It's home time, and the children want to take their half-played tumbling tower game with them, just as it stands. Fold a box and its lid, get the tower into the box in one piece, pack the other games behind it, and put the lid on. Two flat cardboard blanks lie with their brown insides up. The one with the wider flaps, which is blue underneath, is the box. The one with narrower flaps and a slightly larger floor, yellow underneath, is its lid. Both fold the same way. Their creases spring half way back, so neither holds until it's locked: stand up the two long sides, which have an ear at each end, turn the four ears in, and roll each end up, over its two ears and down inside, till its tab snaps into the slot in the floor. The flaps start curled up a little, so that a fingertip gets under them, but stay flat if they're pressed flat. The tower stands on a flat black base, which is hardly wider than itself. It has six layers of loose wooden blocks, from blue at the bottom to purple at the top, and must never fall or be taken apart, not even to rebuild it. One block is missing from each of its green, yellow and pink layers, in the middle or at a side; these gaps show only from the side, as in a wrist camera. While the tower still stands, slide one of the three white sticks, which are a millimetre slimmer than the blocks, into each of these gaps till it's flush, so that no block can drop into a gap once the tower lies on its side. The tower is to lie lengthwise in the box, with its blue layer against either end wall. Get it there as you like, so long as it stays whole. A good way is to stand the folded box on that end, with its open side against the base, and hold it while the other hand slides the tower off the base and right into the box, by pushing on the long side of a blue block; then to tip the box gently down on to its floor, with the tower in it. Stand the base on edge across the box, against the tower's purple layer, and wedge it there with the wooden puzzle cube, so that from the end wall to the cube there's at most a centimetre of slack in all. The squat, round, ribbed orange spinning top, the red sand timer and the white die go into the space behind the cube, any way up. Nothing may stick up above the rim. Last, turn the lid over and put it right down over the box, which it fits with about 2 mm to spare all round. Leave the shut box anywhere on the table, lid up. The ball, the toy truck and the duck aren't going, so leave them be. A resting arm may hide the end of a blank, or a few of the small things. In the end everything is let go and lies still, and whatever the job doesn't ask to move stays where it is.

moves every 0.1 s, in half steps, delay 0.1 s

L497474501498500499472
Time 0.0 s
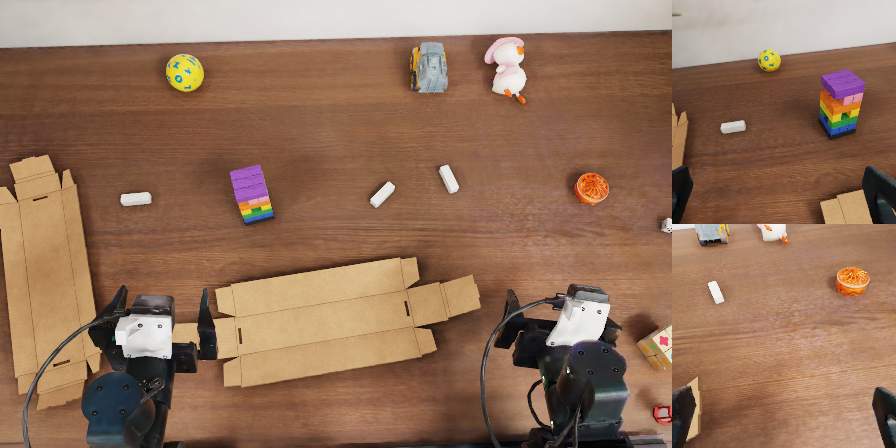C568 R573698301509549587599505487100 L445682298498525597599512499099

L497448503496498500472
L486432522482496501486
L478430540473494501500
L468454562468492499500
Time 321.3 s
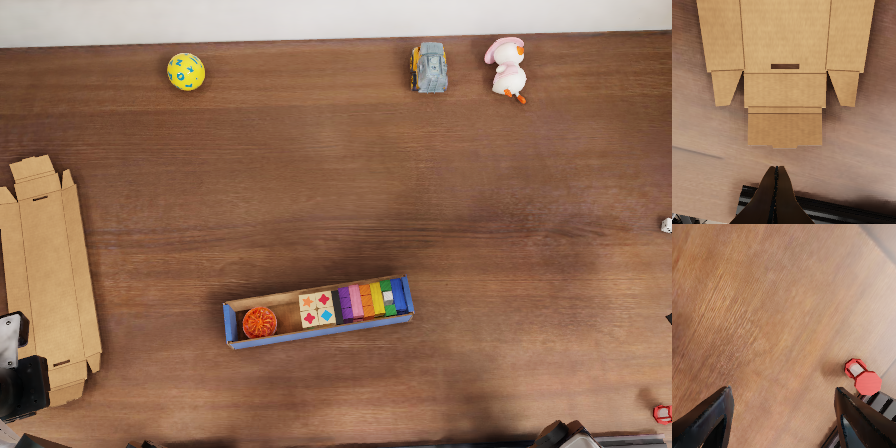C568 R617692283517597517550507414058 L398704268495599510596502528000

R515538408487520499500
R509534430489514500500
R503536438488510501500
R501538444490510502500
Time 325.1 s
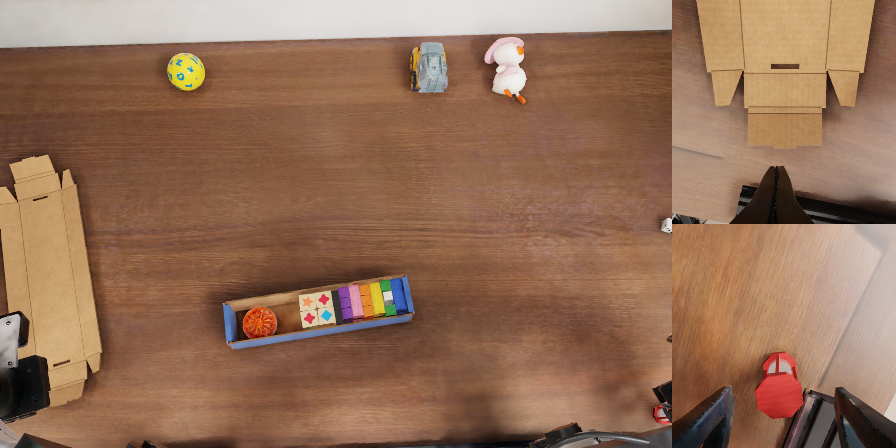C568 R621715261522597507536499407057 L398704268495599510596502528000

R498510504
R498506505
R498502505
R498500505
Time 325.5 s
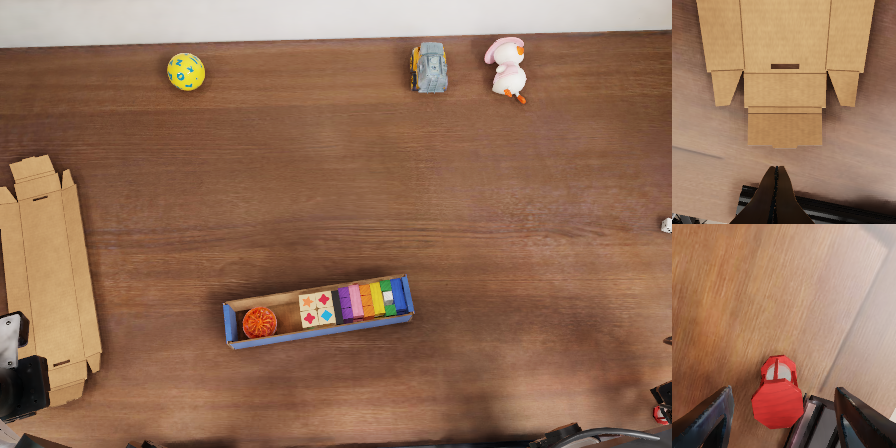C568 R621716261522597507536499407057 L398704268495599510596502528000

R498500505
R498500505
R498500505
R498500505
R498500504
R498500504
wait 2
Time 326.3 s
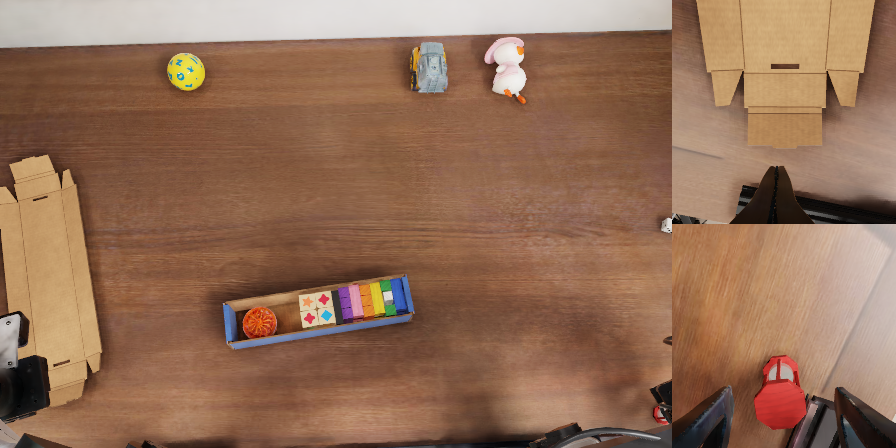C568 R621716261521597508536499407057 L398704268495599510596502528000

R499500502500500500495
R499500502497500501495
R500500500497500501490
R501500498498500499490
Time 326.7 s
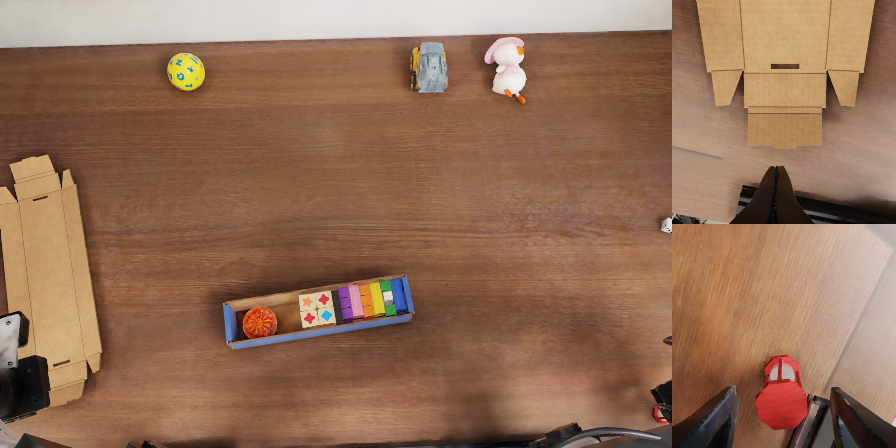C568 R621717261521597508536500407051 L398704268495599510596502528000

R503498499498500499490
R503496499498500499490
R503498499498500499490
R502498501500500500490
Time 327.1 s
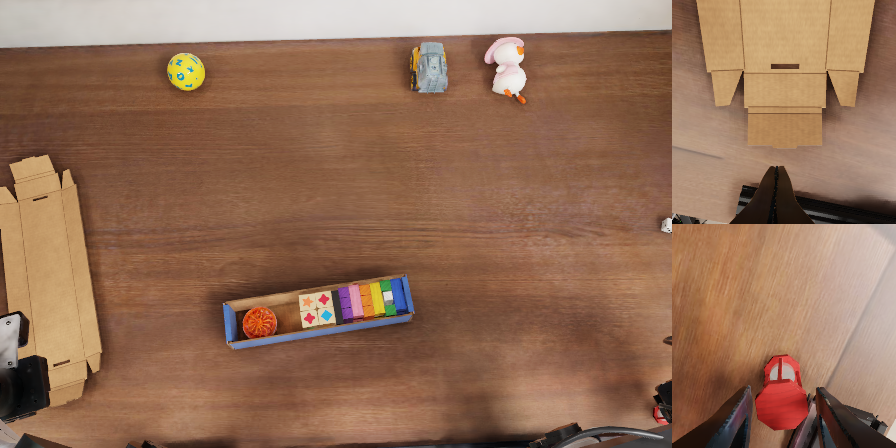C568 R621717261521598508536500407035 L398704268495599510596502528000

R502498501500500500490
R502498501500500500490
R502496501500500500490
R502496501500500500490
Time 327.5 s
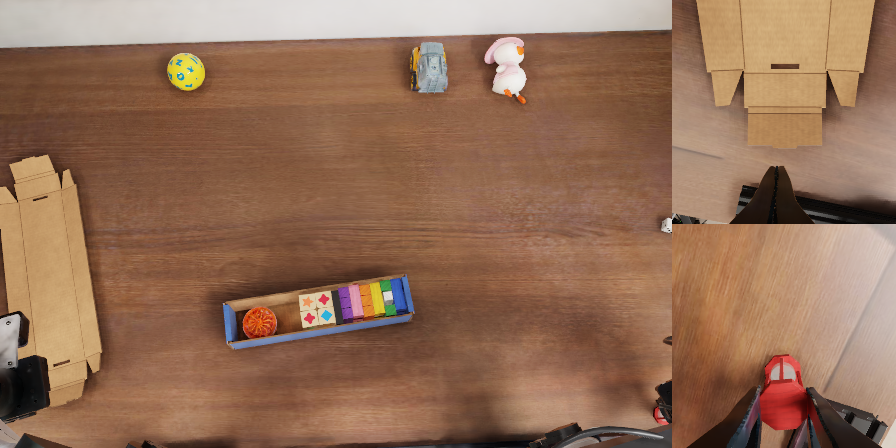C568 R621717261521598508536500407026 L398704268495599510596502528000

R502496501501500498495
R504496502501500498495
R502496501501500498495
R502496501501500498505
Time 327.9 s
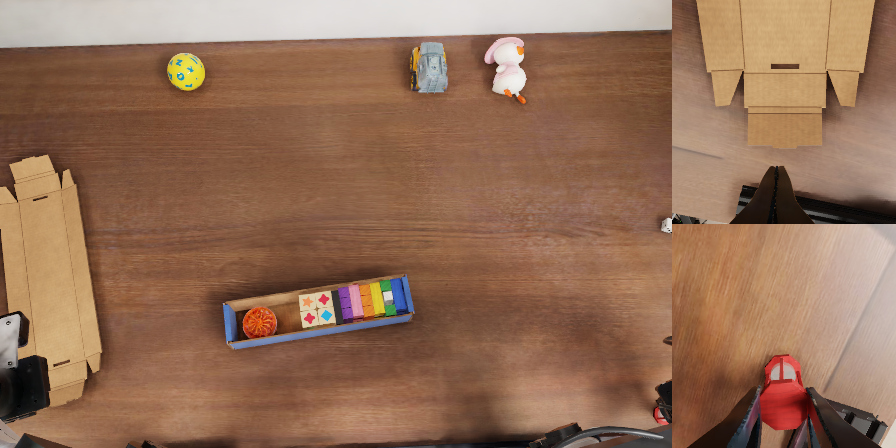C568 R621717261521597508536500407026 L398704268495599510596502528000

R504496502
R504496502
R502498501
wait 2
R502472501
R500448500
R505434542502476496500
R506436579502454495500
R491452610501434498500
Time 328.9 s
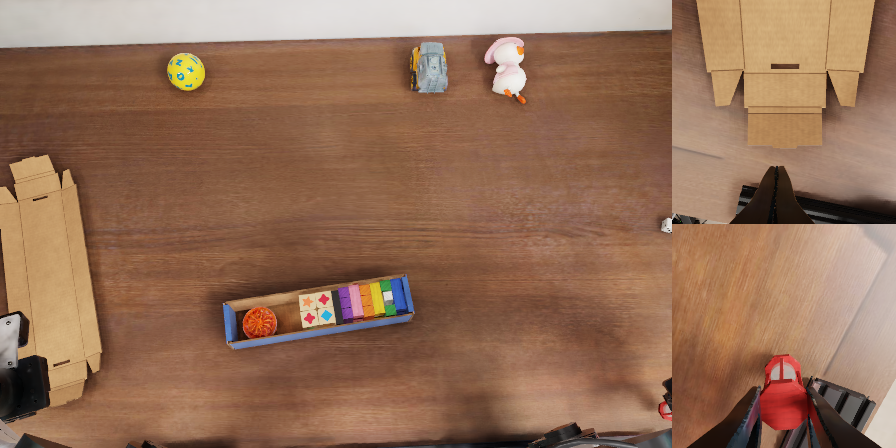C568 R620707267520597510546500411026 L398704268495599510596502528000

R478466619497426501500
R461476623497422503500
R450478622499420502500
R435480618499420502500
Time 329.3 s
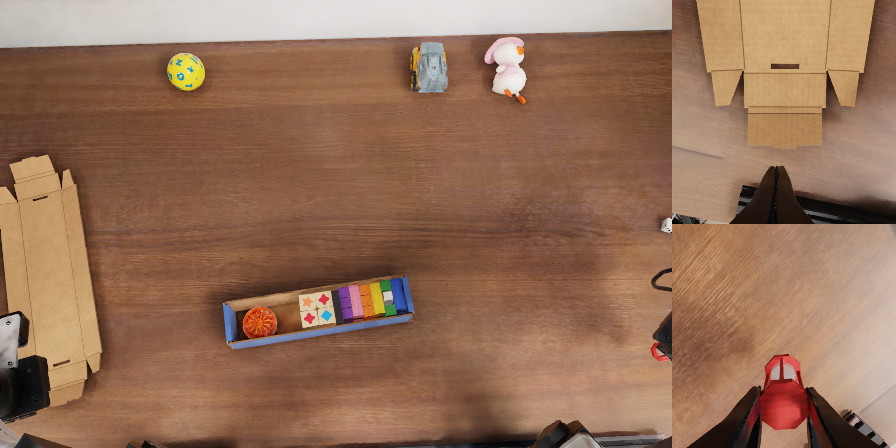C568 R615702285515598515575498434026 L398704268495599510596502528000

R425482615499422502500
R414486606498424504500
R406488598498426504500
R397490588498428504500
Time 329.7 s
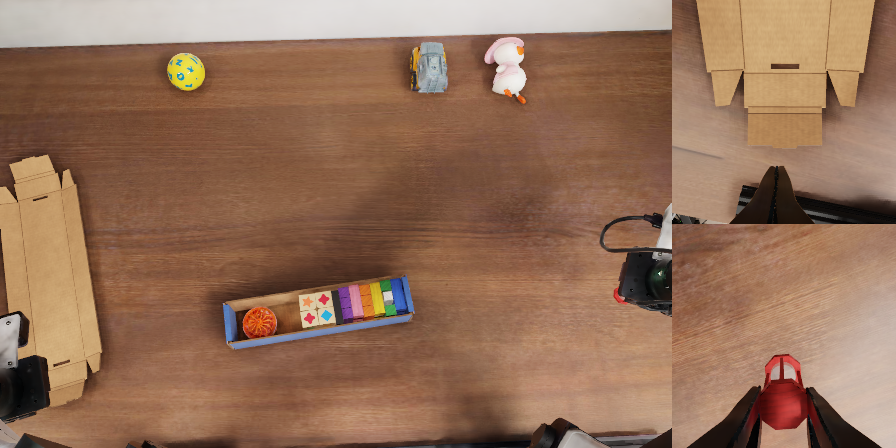C568 R602698305508598519596498472026 L398704268495599510596502528000

R391492583501428503500
R381494572501428503500
R373496564498428504500
R367496553498430504500
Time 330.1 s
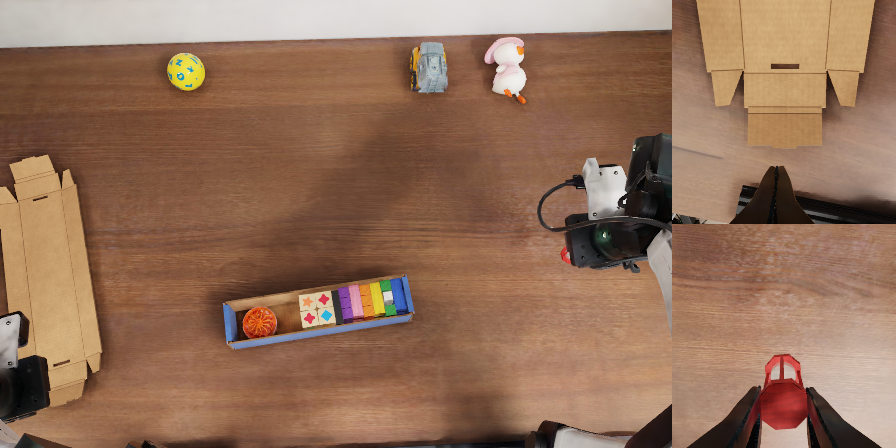C568 R583695318500598521599498511026 L398704268495599510596502528000

R366498546498430504500
R364500531498432504500
R362500524498434504500
R362502511498436504500
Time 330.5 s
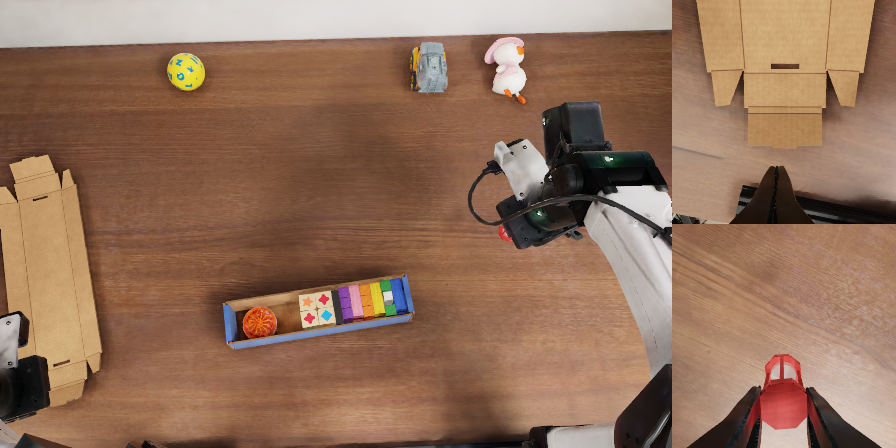C568 R560694326492598519588498548026 L398704268495599510596502528000

R360504504498436504500
R360506490497438503500
R361506482497438503500
R362508471497438503500
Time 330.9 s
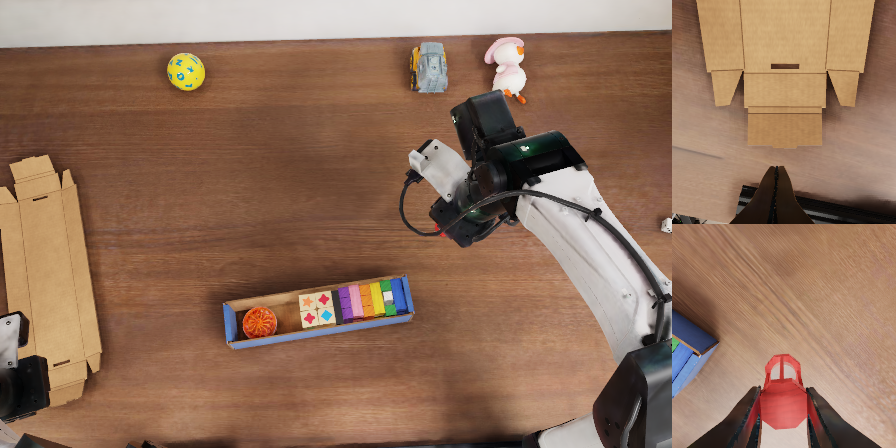C568 R533693326485598515563498578026 L398704268495599510596502528000

R365508464497440503500
R368510452497440501500
R370512447497442501500
R375512436497442503500
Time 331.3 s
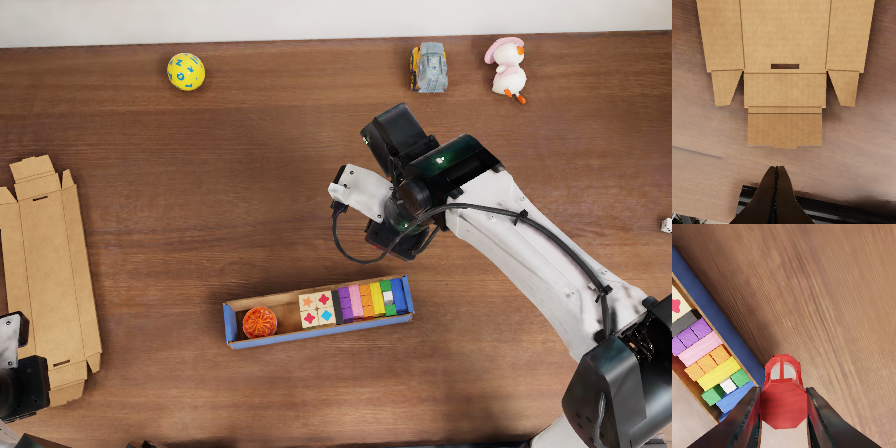C568 R513692320482598510538497592026 L398704268495599510596502528000

R380514431497442503500
R388516422495444502500
R392516417496446500500
R409518420496452500500
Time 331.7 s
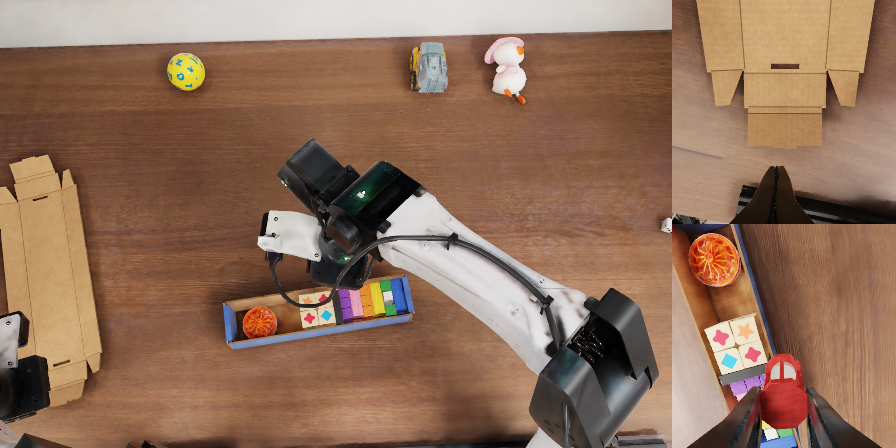C568 R490693306479598504505497600026 L398704268495599510596502528000

R421520428497456501500
R453536457497472501500
R476550481496484500500
R493546497496494500500
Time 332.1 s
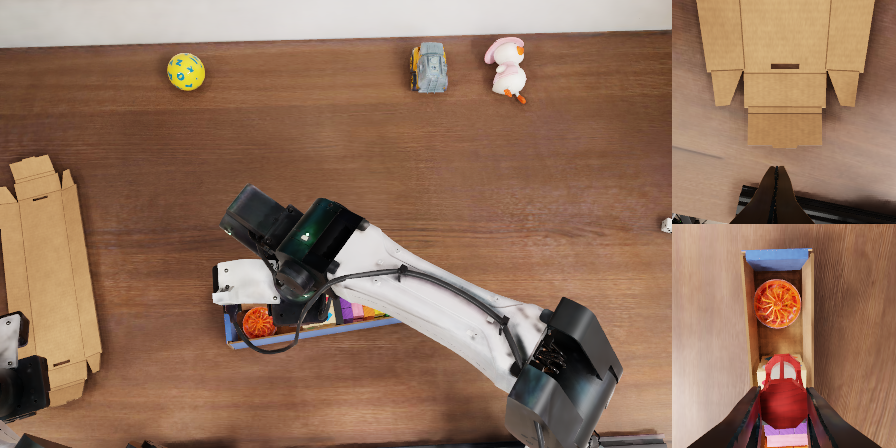C568 R480694297477597501488496599026 L398704268495599510596502528000

R506544492492496494500
R509538491492496494500
R506534492491496496500
R507534490491496496500
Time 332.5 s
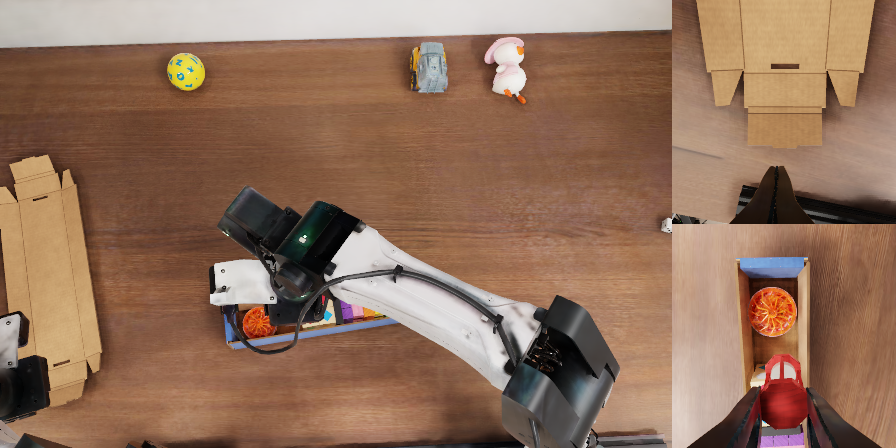C568 R479695298477597502487495599026 L398704268495599510596502528000

R507534490491496496500
R505528494494498495500
R503516497
R502506501
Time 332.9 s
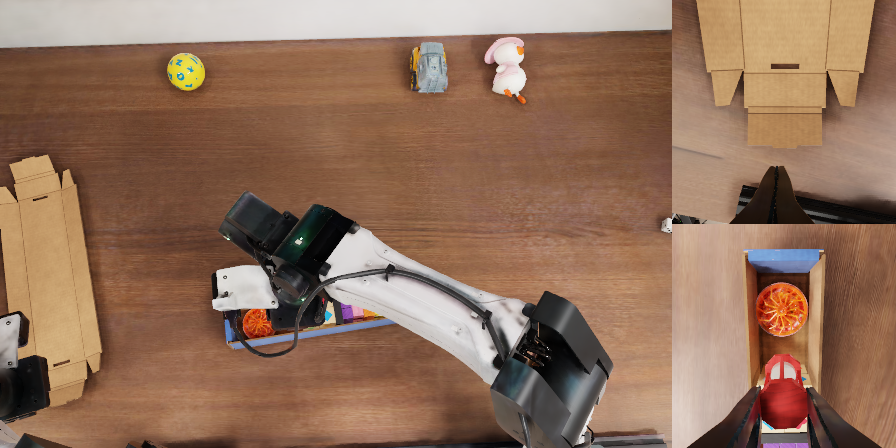C568 R480699296479598498486499599026 L398704268495599510596502528000

hold
hold
hold
R501506503
R502510505
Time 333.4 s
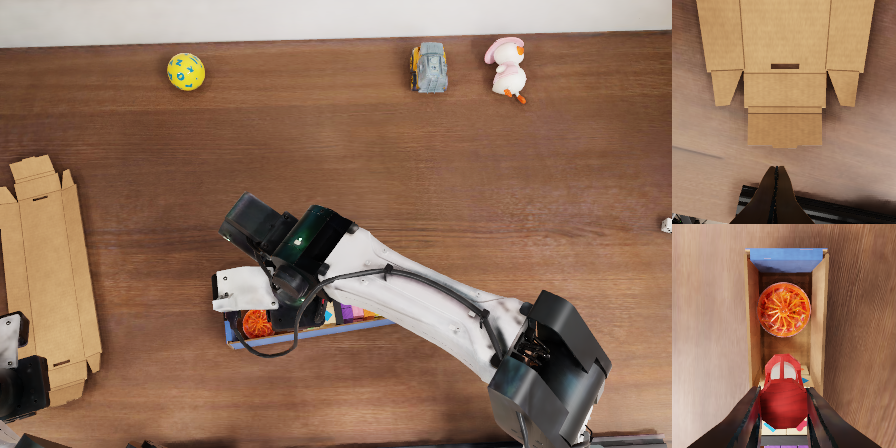C568 R480700296479598498485499599026 L398704268495599510596502528000

R504514506
R506516507
R506518507
R506518507
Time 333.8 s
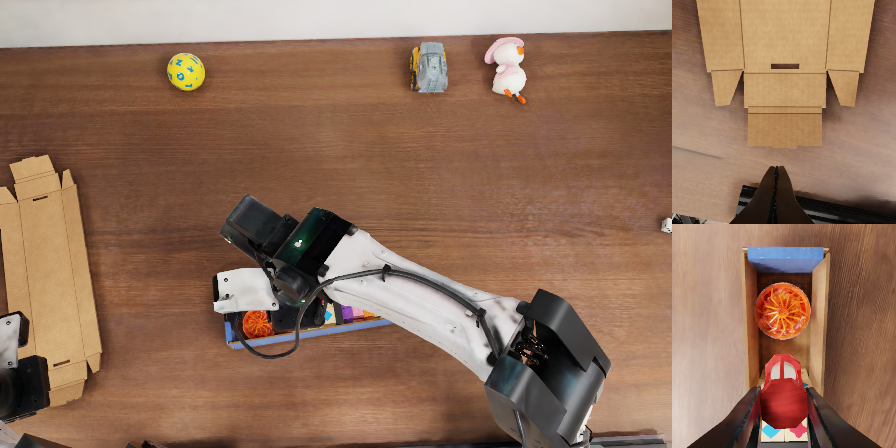C568 R480702296478598498485499599026 L398704268495599510596502528000

R505514504
R505514504
R504516506
R504514506
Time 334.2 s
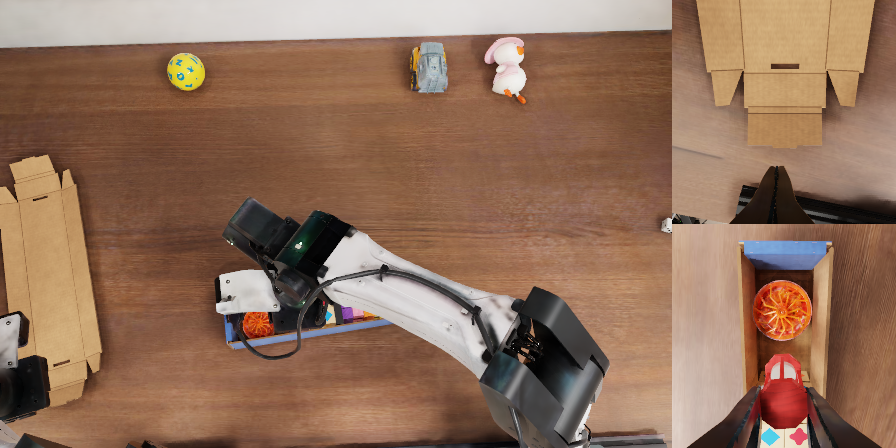C568 R480704297478598498485499599026 L398704268495599510596502528000

R505514504
R505512504
R503514503
R503516503
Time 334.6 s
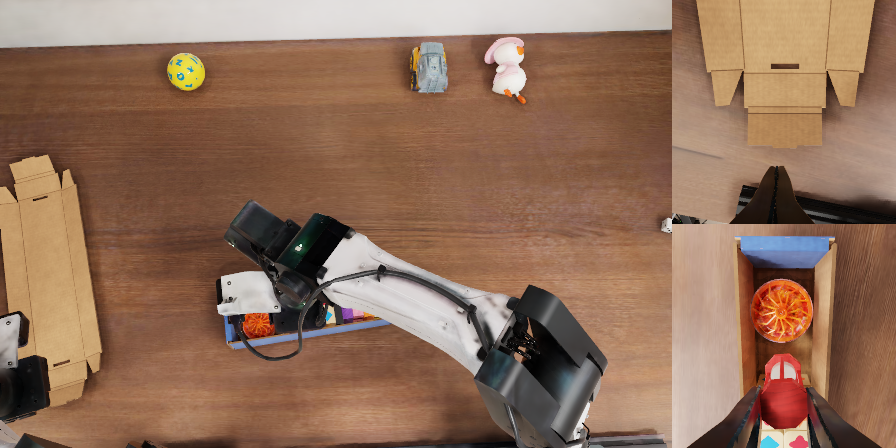C568 R480706297478598498485499599026 L398704268495599510596502528000

R503518503
R505518504
R505514504
R505516504
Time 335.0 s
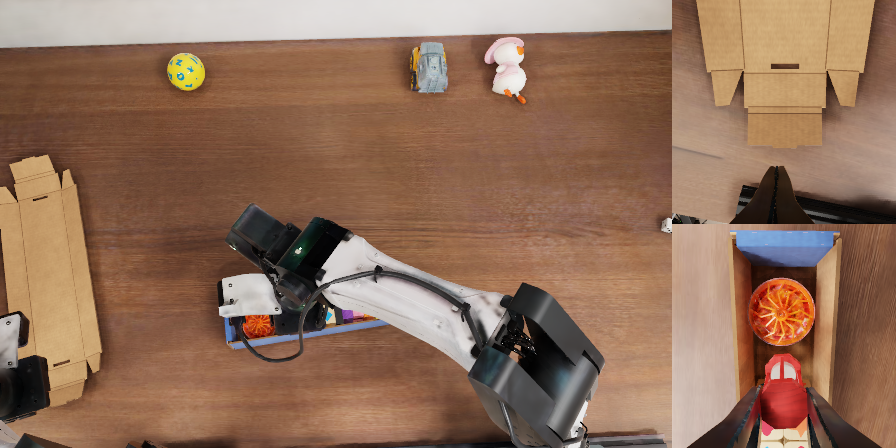C568 R480709297478598498485499599026 L398704268495599510596502528000

R502516505
R505516504
R505516504
R505516504
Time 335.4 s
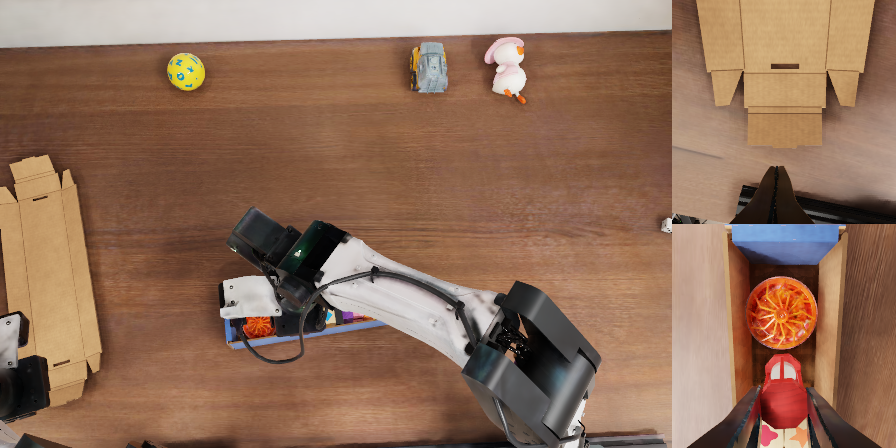C568 R480711297478598498485499599026 L398704268495599510596502528000

R504514506
R505516504
R504518506
R505516504
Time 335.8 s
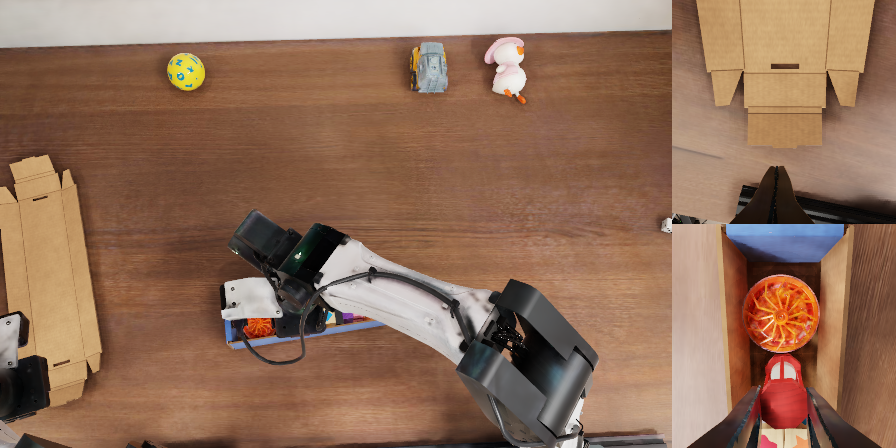C568 R480713297478598498485499599026 L398704268495599510596502528000

R505516504
R505516504
R505514504
R505510504
